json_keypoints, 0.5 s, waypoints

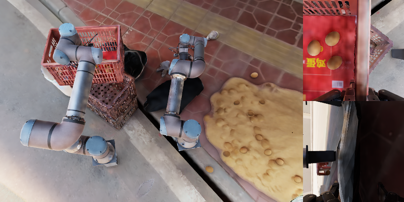R 601 -436 114, -87 15 -47, 46 -12 -88, 71. L 445 290 603, 0 0 -100, -99 11 0, 12. Camera -346 24 1650, 42 -8 -90, -18 -98 0
{"right": {"points": [705.0, -453.9, 170.7, 579.8, -430.2, 154.6, 621.5, -441.0, 74.0]}, "left": {"points": [444.8, 290.4, 723.2, 429.0, 292.0, 603.2, 460.8, 288.4, 603.2]}}

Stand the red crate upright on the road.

{"right": {"points": [704.9, -454.1, 170.6, 579.6, -430.1, 155.1, 621.6, -441.1, 73.6]}, "left": {"points": [394.1, 495.3, 719.2, 384.5, 494.5, 599.1, 404.5, 495.8, 599.2]}}
